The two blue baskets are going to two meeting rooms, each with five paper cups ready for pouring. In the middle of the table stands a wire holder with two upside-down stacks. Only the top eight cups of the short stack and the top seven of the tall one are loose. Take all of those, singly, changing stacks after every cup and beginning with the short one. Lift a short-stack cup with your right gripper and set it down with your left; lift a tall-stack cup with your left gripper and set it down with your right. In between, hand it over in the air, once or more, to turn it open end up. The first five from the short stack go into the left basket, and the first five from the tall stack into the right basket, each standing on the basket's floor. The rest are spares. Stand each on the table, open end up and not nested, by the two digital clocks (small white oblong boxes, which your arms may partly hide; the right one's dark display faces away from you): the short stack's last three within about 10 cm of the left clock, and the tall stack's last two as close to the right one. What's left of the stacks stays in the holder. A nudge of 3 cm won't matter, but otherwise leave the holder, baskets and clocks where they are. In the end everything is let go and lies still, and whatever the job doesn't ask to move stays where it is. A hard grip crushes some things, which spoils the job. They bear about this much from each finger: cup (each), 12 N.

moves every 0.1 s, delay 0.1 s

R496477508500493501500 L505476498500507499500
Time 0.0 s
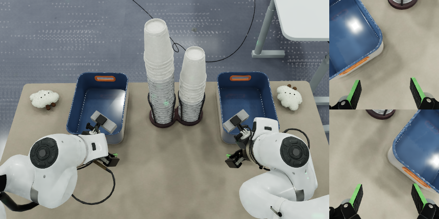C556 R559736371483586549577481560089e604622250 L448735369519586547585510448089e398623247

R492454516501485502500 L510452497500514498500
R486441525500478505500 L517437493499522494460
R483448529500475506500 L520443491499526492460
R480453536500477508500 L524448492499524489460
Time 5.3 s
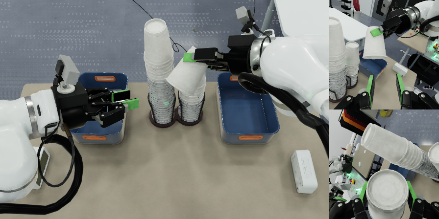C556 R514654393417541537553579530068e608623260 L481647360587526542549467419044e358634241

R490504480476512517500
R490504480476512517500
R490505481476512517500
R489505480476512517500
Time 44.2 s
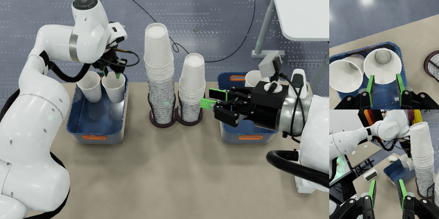C556 R523647360414526543550533580044e628630229 L450719437505599515597499475043e419655311

L513449471515510491540
L515446470516510490540
L515448471516510491534
L519449473516510491525
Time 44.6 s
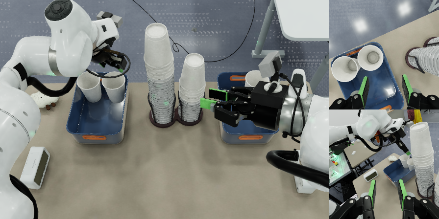C556 R523647360414526543550533580044e628630229 L456696427520591535592494461068e413634289

L520448474516510490517
L521447476516510490507
L524447477516511491500
L530448481516511491500
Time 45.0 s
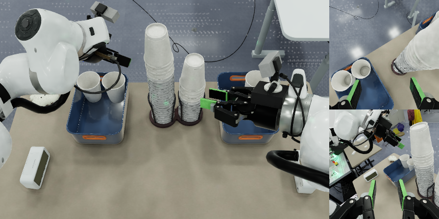C556 R523647360414526543550533580044e628630229 L465673417538577551584494446089e406625271

L532449484516510491500
L534452488515509491500
L536455490514509492500
L528467495510507494500
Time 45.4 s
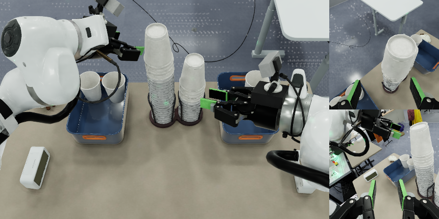C556 R523647360414526543550533580044e628630229 L478651410555558560575498433089e404623262

L519478498507505496500
L507491501503502498500
L504497501
hold
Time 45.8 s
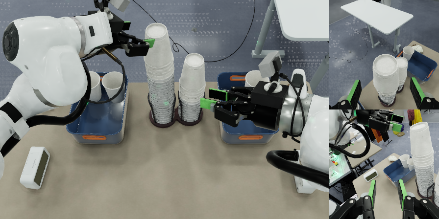C556 R523647360414526543550533580044e628630229 L485643409561550561571500429089e404623262

hold
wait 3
L511508509
L521515518
L527520525
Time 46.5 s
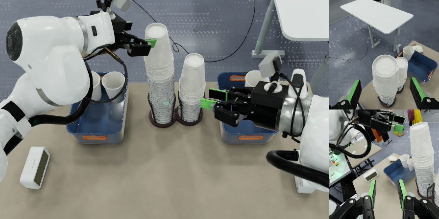C556 R523647360414526543550533580044e628630229 L487645411561550561571500429089e406624264

L526517524
L515510515500501500479
L508506508500501500479
L501506502500500500481
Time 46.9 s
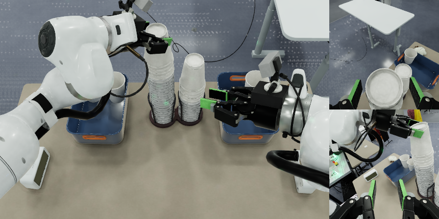C556 R523647360414526543550533580044e628630229 L496652419561550561571500429082e412627274

L500508500500500500491
L500512500
L500514500
L500509500
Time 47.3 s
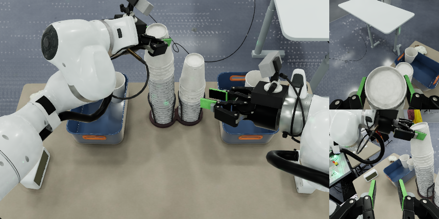C556 R523647360414526543550533580044e628630229 L496655420561550561571500429068e413627274

L500508499
L500495499
L500482499
L499459499
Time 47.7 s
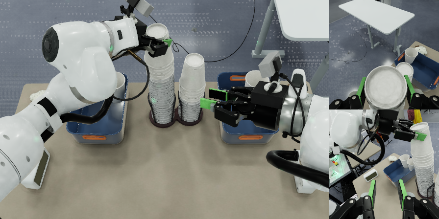C556 R523647360414526543550533580044e628630229 L497655420561550561570500429068e413627274

L498442500
L498440499
L500444499
L502458488
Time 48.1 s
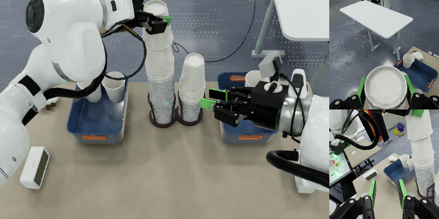C556 R523647360414526543550533580044e628630229 L496633419562550561570500429068e412627274

L501469477
L500487467490496492500
L500497463480492484500
L499506467477491481500
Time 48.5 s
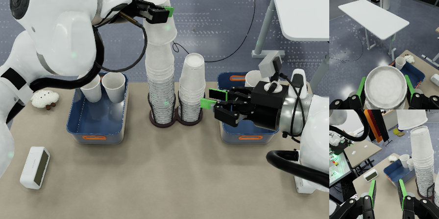C556 R523647360414526543550533580044e628630229 L498623411563551559572492431068e410626271

L501508469478491481500
L501515474478491481500
L500520478478491481500
L500522481478491480500
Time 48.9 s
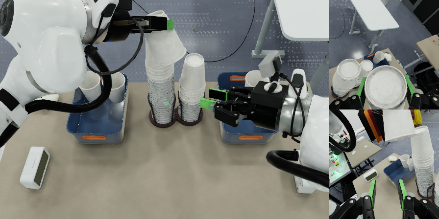C556 R523647360414526543550533580044e628630229 L498629398571550550571446455068e404623261

L500522481478491480500
L500521481478491481500
L500522481478491481500
L500521481478491481500
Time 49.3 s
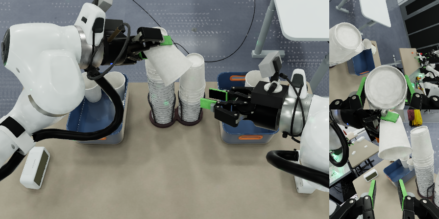C556 R523647360414526543550533580044e628630229 L498638391577546544557420483068e401623256

L500521481478491480500
L500521481478491480500
L500522482478490481500
L500521482479491482500
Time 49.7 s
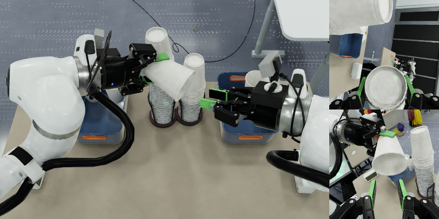C556 R523647360414526543550533580044e628630229 L499649383584536541527407524068e397623251

L500519482480491482500
L499513487485494486500
L499508491491496491500
L499499497496498495500
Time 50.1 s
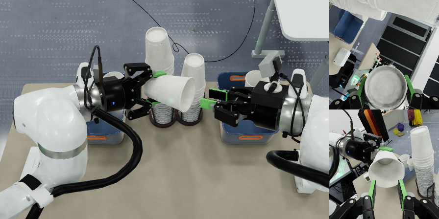C556 R523647360414526543550533580044e628630229 L499658377586528542503413550068e394623247

L500498499
L500497500
L500497500
L500497500
L500497500
L500498500
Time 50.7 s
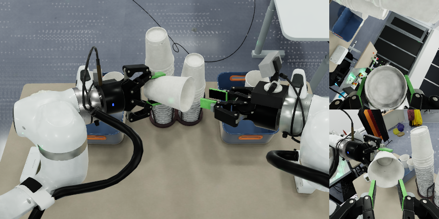C556 R523647360414526543550533580044e628630229 L499658376587526543500415552068e393623247

hold
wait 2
R488504505500498502500
R477508511500497503500
R469510517500497502500
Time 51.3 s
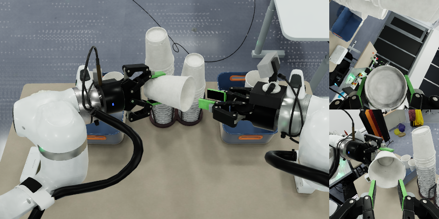C556 R520648360413525542548534581044e627629230 L499657376587526543500414552068e393623247

R470507518
R482501509501500500512
R494500504501501500512
R497500502500500500510
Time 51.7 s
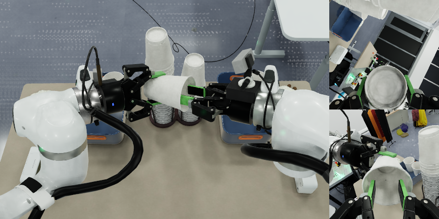C556 R510651365412524541547534582051e621625240 L499657376587526543500414552068e393623247

R492502504
R487504506
R486503508
R491501504
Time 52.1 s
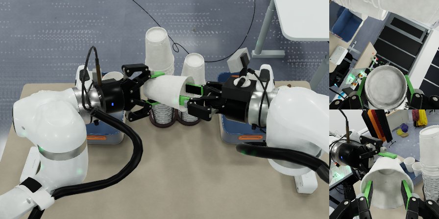C556 R508652366412524540547534582056e620625242 L499658377586526543500414552068e393623247

R495501502 L503499497
R497501501 L503499497
R497501501 L503499498
R497501501 L502499498
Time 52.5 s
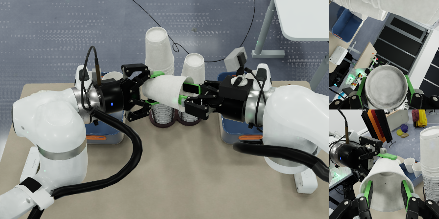C556 R507652367412524541547534582056e619624243 L499657376586526543500414552068e393623247

R497501501 L502499498
R497501501 L501499499
R497501501 L501500499
R497501501
R497501500
R497501500
R497501500
R497501500
R497501500
R497501501
R499501500 L500499498500501500521
R500500499 L499499498500501500521
R516497494 L487496494500500500519
R532494489499500498500 L472496494500498501510
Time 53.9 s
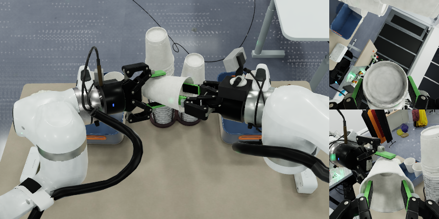C556 R507652367412524541547534582056e619624242 L500656375587525541500414552084e392623246

R544501495495498493500 L468494490
R543511506492497488500 L473496491
R540525527489497481500 L481499496501500502500
R539529535488496478500 L484499497502500502500
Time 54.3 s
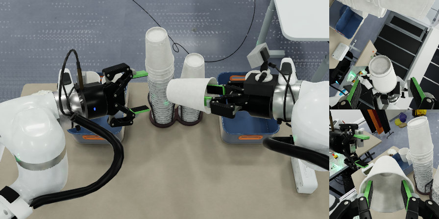C556 R522653366414534538549534581056e623626236 L491654371587525542500414551089e387624239

R538531540487498477500 L488498497510502505500
R538530542488500478500 L489499497517504509500
R534530542490503478500 L491498497523506511460
R531532543490504479500 L491498497526507513460
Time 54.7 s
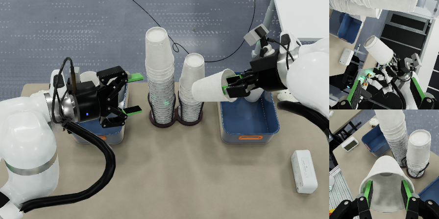C556 R539668384432568527558529576056e610623252 L487652368587526542511406533088e384625235

R529532546491506480500 L492498496527507513460
R528532547491507480500 L492499497527507513467
R525531548492510481500 L492498497528507513476
R522531548492512482500 L492498497527507513486
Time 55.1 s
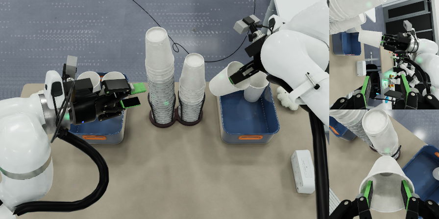C556 R551683403457587522572519567056e599625272 L486650365587525542532406491053e382626233

R520531550493514483500 L492498496527507513495
R519531551492515484500 L492499497527507514500
R516528550492516486500 L492498497527507513500
R514526549492516488500 L492497497528507513500
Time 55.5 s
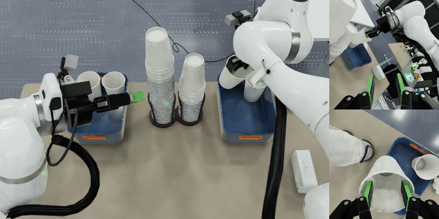C556 R558697424483597518587506549056e589636295 L484649362587526542545426451044e380627230

R510517537495513491500 L492498497527507513500
R507510525496509494500 L493499497525506512500
R505500509498505497500 L494499499518504509500
R505497502 L494501500512503506500
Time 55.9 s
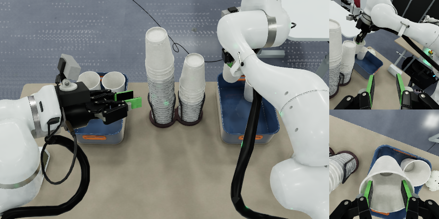C556 R560705437496599513594499535056e583653313 L483647359587526542549459423044e378628228

R503498499 L495501502506501503500e494501502
R502499499 L495501503
R502500499 L496502504
R502500499 L496502504
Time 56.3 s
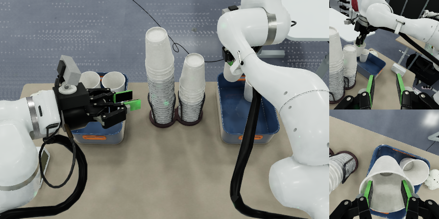C556 R560705438497599513594499534056e583655314 L482646359587525541548467419044e376629229

L496502504
L496502504
L497501502
L499500502
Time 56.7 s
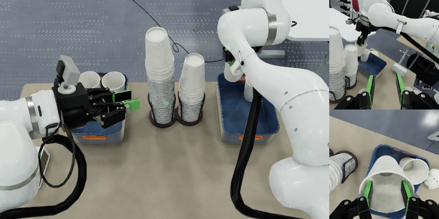C556 R561705437497599513594499533056e584655314 L482647359587525542549467419044e376629229

L499500501
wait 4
R500515501498499500500
R500531502495499499500
R499549505494500499500
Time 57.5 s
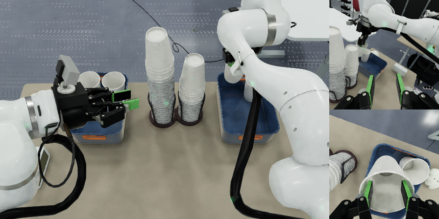C556 R561706437497599512594499534056e583655314 L481647360587526542549467419044e376629229

R498554507494500499500
R498548505495500499500
R498541505496500500500
R499528504
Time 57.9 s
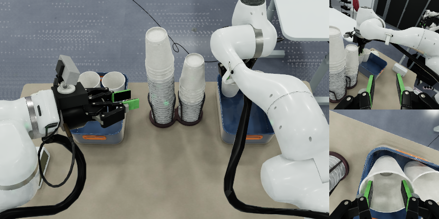C556 R561730439500600502594499534056e582666321 L481647360587526542549467419044e376629229

R499519503498500500500
R499508501
R498504500
R500501501500500501488
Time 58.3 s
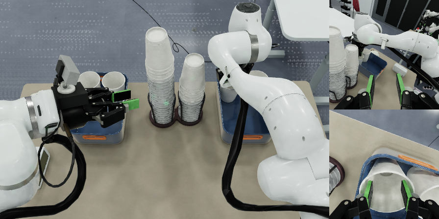C556 R561737439501600500594499534056e582672324 L481647360587526542549467419044e376629229

R500500500500500501488
R500500500500500501490
hold
hold
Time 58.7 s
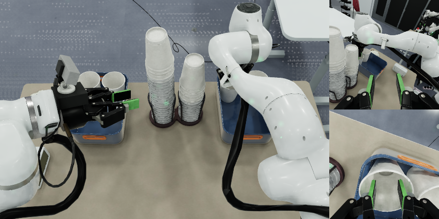C556 R561737440500600500594500534044e582671324 L481647360587526542549467419044e376629229

R500500500
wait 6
R499478499503500501500
R498457498507499502500
R494448490511495506500
R495473488507495504500
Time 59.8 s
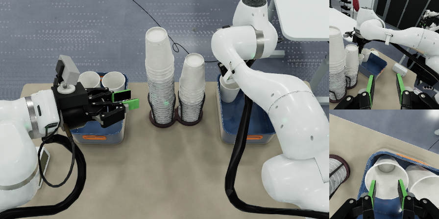C556 R560725440496600507593501536044e583663319 L481647360587526542549467419044e376629229

R493481486509494507500
R486471483516488511540
R480454471521485517540
R479455462521483518540
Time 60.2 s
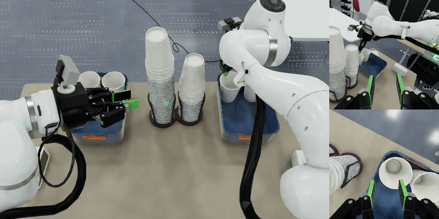C556 R555711434481595524587505549052e586644303 L481647360587526542549467419044e376629229

R477462470522484517533
R474465477521484517523
R470461477521484517513
R467460480520484517500
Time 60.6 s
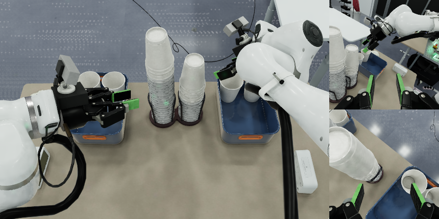C556 R544693421450576542570507571088e595628281 L481647360587526542549467419044e376629229

R466462485519485516500
R472473492514489512500
R482482496510493508500
R492493498504496503500
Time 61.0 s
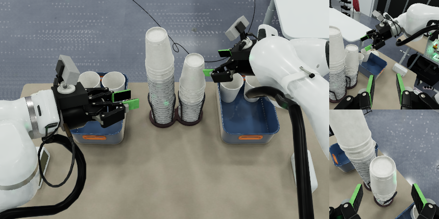C556 R532680416429553546555501583089e597625273 L481647360587526542549467419044e376629229

R497497499
hold
hold
hold
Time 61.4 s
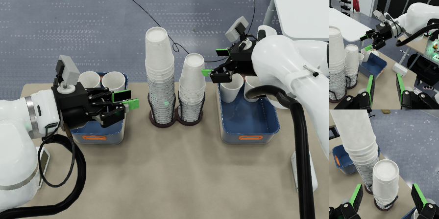C556 R530679415427551546553500585089e597625272 L481647360587526542549467419044e376629229

hold
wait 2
R488507508
R476515514
R469520519
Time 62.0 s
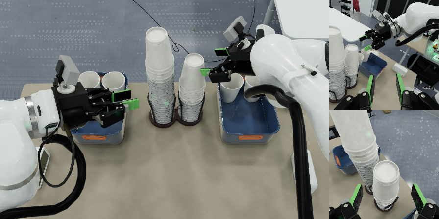C556 R528680416427551545553500585089e596626274 L481647360587526542549467419044e376629229

R471518519
R482510512501501501478
R490506507501501501478
R497507502501500501481
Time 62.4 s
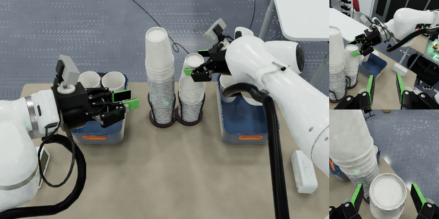C556 R518687422427551546553500585082e591629283 L481647360587526542549467419044e376629229

R499508501501500500492
R500512500
R500514500
R500508499
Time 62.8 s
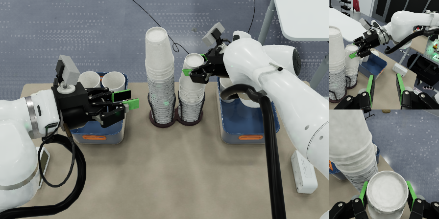C556 R517690423427551546554500584068e590630284 L481647360587526542549467419044e376629229

R500507499
R500494499
R500482499
R500459499
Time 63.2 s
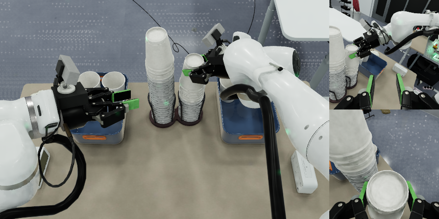C556 R517691423427550546554500584068e590630284 L481647360587526542549467419044e376629229

R501445498
R501442498
R500446498
R503460487
